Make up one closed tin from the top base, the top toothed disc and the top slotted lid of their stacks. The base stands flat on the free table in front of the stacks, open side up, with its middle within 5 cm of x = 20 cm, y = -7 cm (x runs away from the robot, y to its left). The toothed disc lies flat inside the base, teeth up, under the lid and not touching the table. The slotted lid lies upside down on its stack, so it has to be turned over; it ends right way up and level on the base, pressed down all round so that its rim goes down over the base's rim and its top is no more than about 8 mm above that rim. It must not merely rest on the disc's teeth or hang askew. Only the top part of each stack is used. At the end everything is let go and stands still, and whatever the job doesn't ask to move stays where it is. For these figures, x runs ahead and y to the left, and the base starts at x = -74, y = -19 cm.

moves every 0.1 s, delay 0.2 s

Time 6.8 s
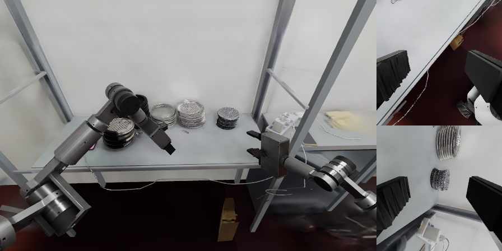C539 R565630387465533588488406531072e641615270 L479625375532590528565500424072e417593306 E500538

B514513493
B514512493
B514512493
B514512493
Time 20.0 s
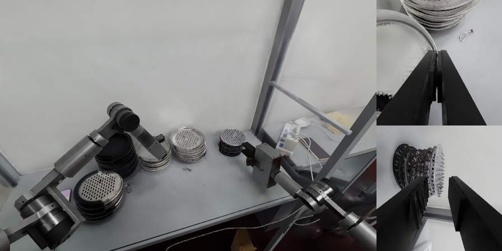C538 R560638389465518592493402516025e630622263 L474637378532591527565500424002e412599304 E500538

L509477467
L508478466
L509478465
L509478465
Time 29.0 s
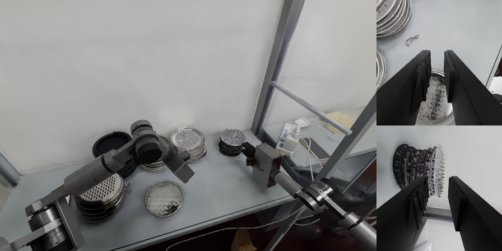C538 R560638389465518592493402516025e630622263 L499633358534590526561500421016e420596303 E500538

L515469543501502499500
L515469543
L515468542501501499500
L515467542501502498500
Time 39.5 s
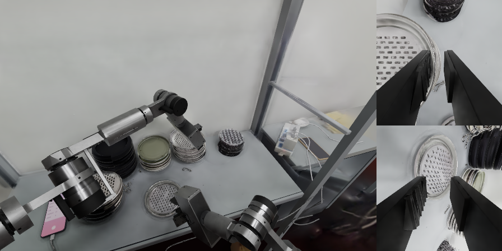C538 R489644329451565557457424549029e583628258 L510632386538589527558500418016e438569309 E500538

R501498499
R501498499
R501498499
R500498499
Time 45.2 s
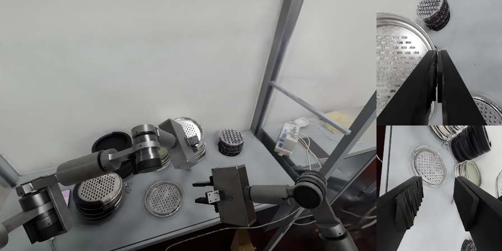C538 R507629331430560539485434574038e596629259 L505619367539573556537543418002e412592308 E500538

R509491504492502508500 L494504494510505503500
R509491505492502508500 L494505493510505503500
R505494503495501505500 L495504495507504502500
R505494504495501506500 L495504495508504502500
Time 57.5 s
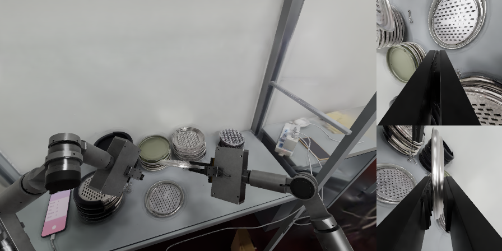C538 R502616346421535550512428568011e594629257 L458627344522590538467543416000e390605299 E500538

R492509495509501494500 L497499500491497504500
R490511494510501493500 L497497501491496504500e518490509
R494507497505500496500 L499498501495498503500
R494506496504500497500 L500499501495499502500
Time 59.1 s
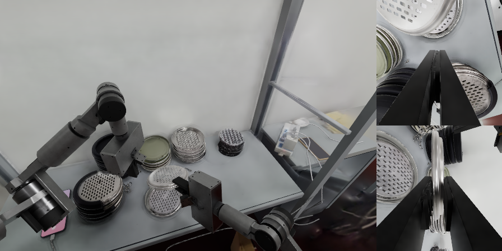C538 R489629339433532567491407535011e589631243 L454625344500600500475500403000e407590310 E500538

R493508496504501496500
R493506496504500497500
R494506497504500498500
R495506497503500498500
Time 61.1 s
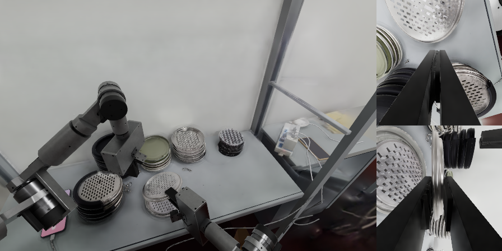C538 R483640336437529572482404522011e589631242 L454625345500600500475500403000e408590310 E500538

R500503499
R499502499e503500505
R499502500e503501506
R500502501501500499500
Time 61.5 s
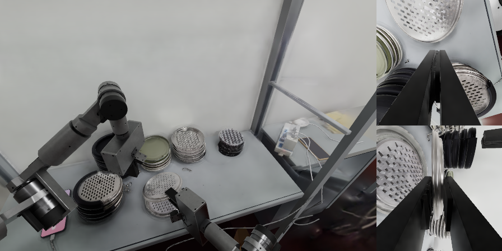C538 R482640336437528572482404522011e589631242 L454625345500600500475500403000e408590310 E500538

hold
hold
hold
hold
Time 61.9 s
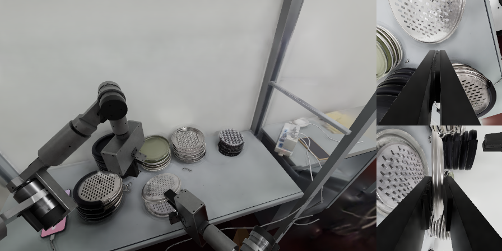C538 R482641336437528572481404521011e590631243 L454625345500600500475500403000e408590310 E500538

R499506499
R498511498
R498510498
R501507496
R503505494
R505505494
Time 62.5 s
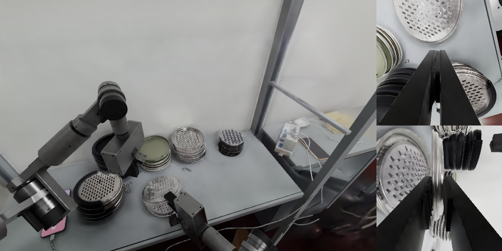C538 R482645335437529572481404521011e589631242 L454625345500600500475500403000e408590310 E500538

R505504494
R505503494
R505503494
R505503495500500500514e508501500
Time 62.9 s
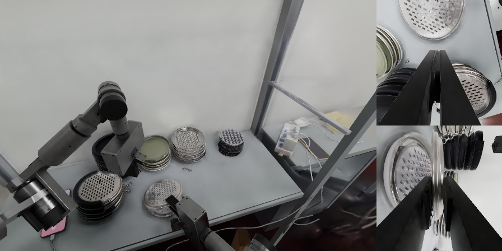C538 R483646333437528572481404522011e591631239 L454625345500600500475500403000e408590310 E500538

R504502496e507501502
R503500497
R502500497
R502500497500500500509
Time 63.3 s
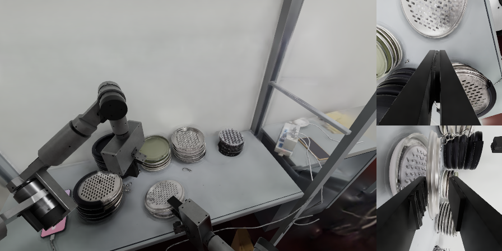C538 R485647331437528572482404521025e594631239 L454625345500600500475500403000e408590310 E500538

R503500497500500500509
R504500496500500500512
R504500495500500500510
R505500494
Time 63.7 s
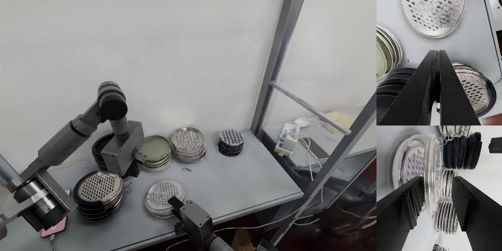C538 R486646330437528572482404521037e595632237 L454625345500600500475500403000e408590310 E500538

R506501493
R506500492
R506499493
R506499494e508500500
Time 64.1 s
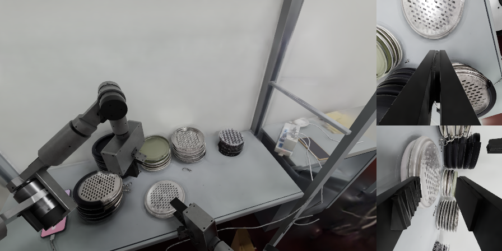C538 R488646327437528572482404521043e597632235 L454625345500600500475500403000e408590310 E500538

R504499495e507500501
R509491489
R516484482
R511491488
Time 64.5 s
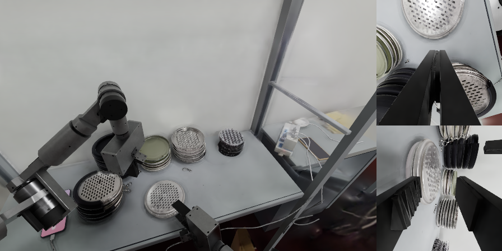C538 R491645325437528572482404521043e600632234 L454625345500600500475500403000e408590310 E500538

R503500497
hold
hold
hold
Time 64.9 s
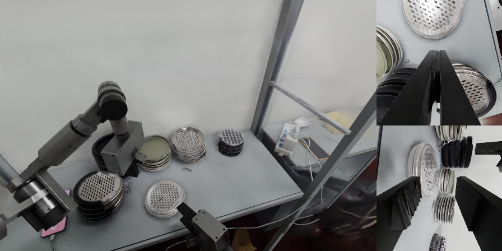C538 R494641321437527573482404521043e603631231 L454625345500600500475500403000e408590310 E500538

hold
L503504502e500500500
L510514507499501499500e503499500
L517526513498501499500e507496501
L519536519497501500500e510493502
L517541524e513492502
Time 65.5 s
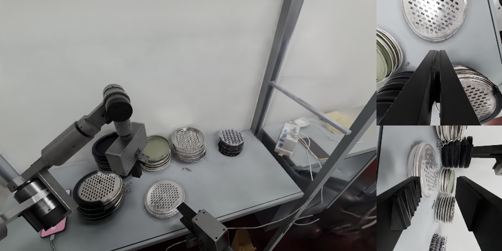C538 R494641321437528572482404521043e603631231 L458631348500600498475499403000e410589311 E500538

L511541527500499501500e513492502
L503537526502499501500e511493501
L498529523502499502500e508495501
L497518515e507496501
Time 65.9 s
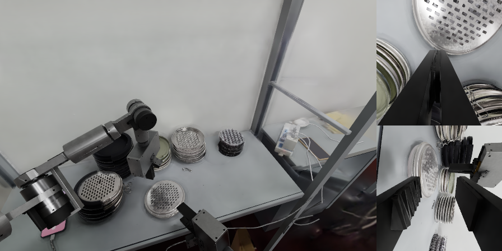C538 R494641321437528573482404521043e603631230 L463648359500600498474498403000e414586311 E500538

L499506506e502499500
hold
hold
hold
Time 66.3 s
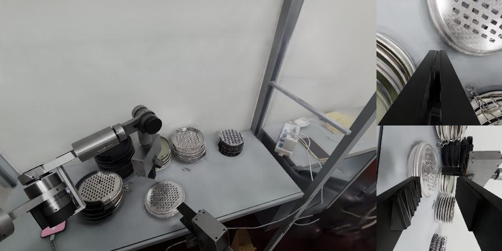C538 R494641321437528573482404521043e603631230 L463652362499600499475498403000e416584311 E500538

hold
L499505499
L499509499
L499511499
L499512499
L501508497
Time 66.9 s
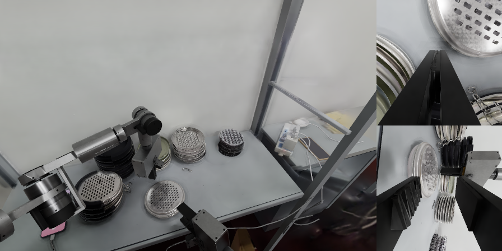C538 R494641321437528573482404521043e603631230 L463654362499600499475499403000e416585311 E500538

L502503496
L502501496
L502501496
L502501496
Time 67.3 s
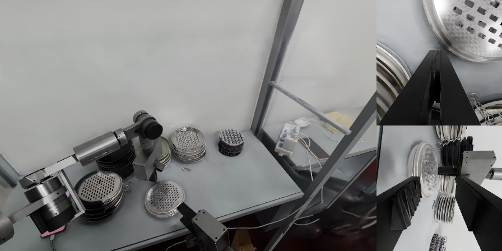C538 R494641321437528573482404521043e603631230 L464657361500600499474499403000e416587310 E500538

L503500496
L503500496
L502500496
L500495499
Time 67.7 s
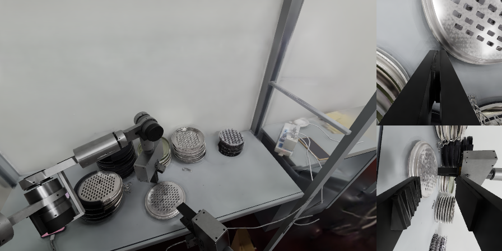C538 R494641321437528573482404521043e603631230 L465657360500600499474499403000e416587310 E500538

L499489502
L502484498
L505480493
L511479485
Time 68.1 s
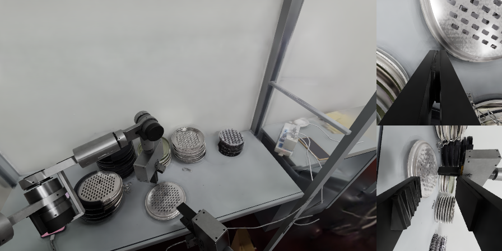C538 R494641321437528573482404521043e603631230 L465654359499600499474499403000e416587310 E500538

L515478479
L509487487
L503497497
hold
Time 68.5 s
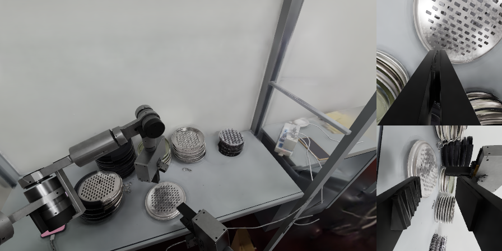C538 R494641321437528573482404521043e603631230 L469646353499600499474499403000e416586310 E500538

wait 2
L503502496
L507504491
L508504490
L508505489
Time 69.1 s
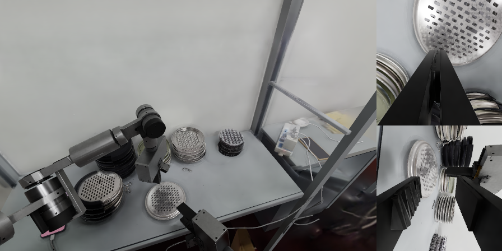C538 R494641321437528573482404521043e603631230 L470645351499600499474499403000e416587310 E500538

L508504489
L507504490
L506504492
L506503493
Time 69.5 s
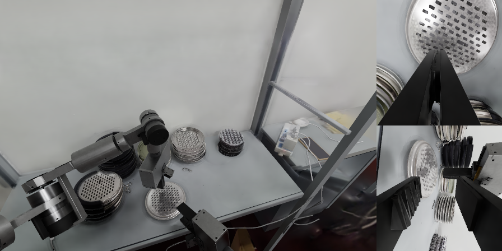C538 R494641321437528573482404521043e603631230 L474647347500600499474499403000e418589309 E500538

L505503494
L504504495
L503505495
L502505495
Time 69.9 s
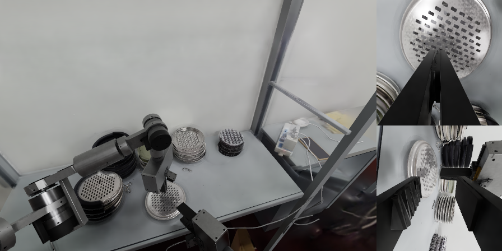C538 R494641321437528573482404521043e603631230 L476648344500600499474499403000e419590308 E500538

L502504496
L502504497
L502504497
L502503497
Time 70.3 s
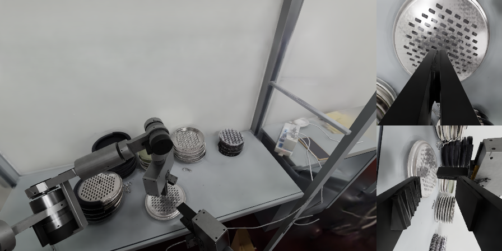C538 R494641321437528573482404521043e603631230 L477650342499600499474499403000e419591307 E500538

L502503498
L502503498
L501502498
L500502499
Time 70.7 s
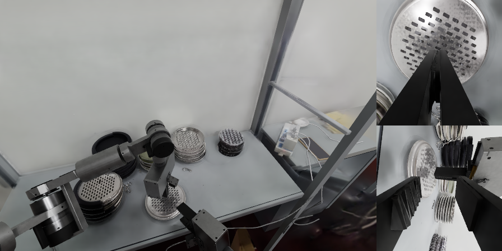C538 R494641321437528573482404521043e603631230 L478651341499600499474499403000e420592306 E500538

L500502500
L500503500
L500503500
L500503500
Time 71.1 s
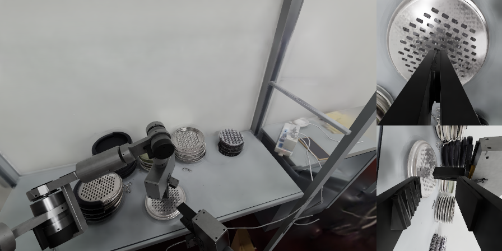C538 R494641321437528573482404521043e603631230 L478652341499600499474499403000e420592306 E500538

L500502500
L500502500
L500503500
L500503500
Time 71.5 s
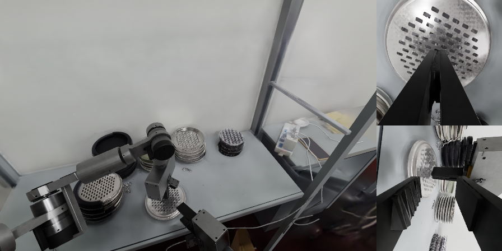C538 R494641321437528573482404521043e603631230 L478653341499600499475499403000e420593306 E500538

L500502500
L500502500
L500502500
hold
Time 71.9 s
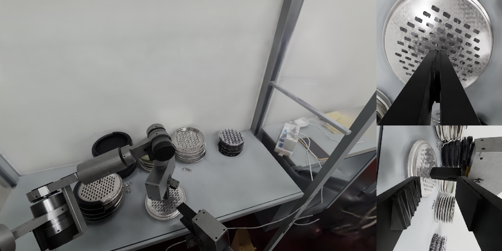C538 R494641321437528573482404521043e603631230 L478654341499600499475499403000e420593306 E500538

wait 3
L499485499501500500507
L498469499501500500507
L491458498500500499529
L483452496500499499527
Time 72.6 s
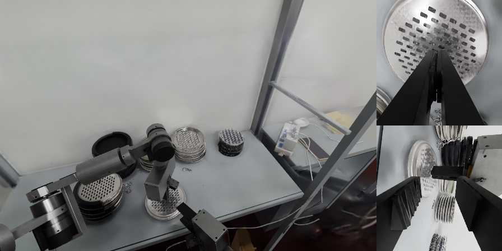C538 R494641321437528573482404521043e603631230 L477651340498600500474499403002e419592306 E500538

L480450496501499500535
L479450495501500500529
L489471498500500499507
L498492501
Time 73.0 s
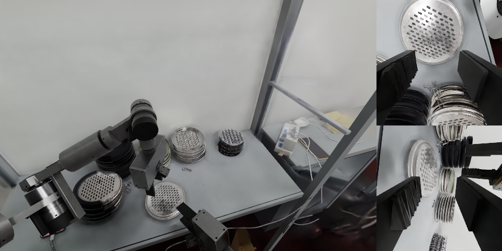C538 R494641321437528573482404521043e603631231 L469628338498600500474499403060e416587310 E500538

hold
hold
hold
hold
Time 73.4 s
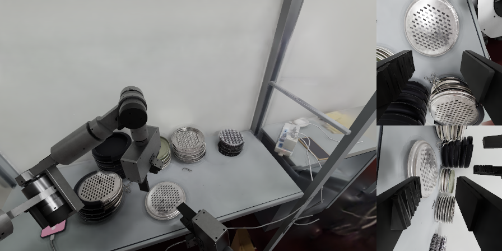C538 R494641321437528573482404521043e603631231 L468625339499600500475500403060e414585312 E500538

hold
hold
hold
hold
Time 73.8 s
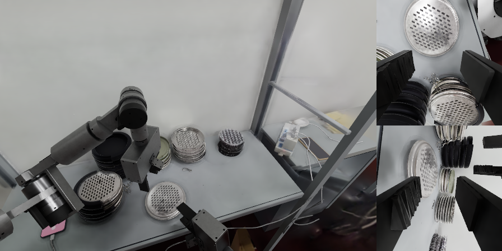C538 R494641321437528572482404521043e603631231 L468625339499600500475500403060e414585312 E500538

hold
hold
hold
hold
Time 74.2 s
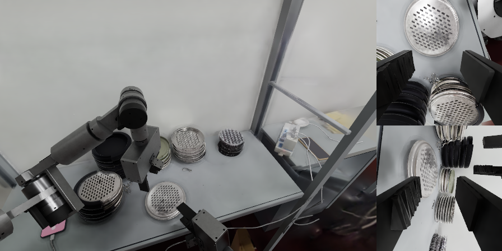C538 R494641321437528572482404521043e603631231 L468625339499600500475500403060e414585312 E500538

hold
hold
hold
hold
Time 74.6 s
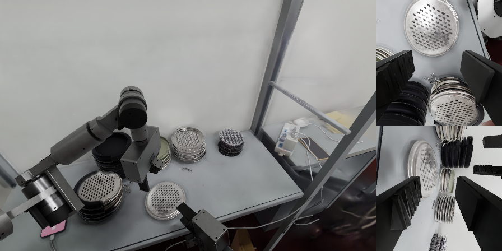C538 R494641321437528573482404521043e603631231 L468625339499600500475500403060e414585312 E500538

done
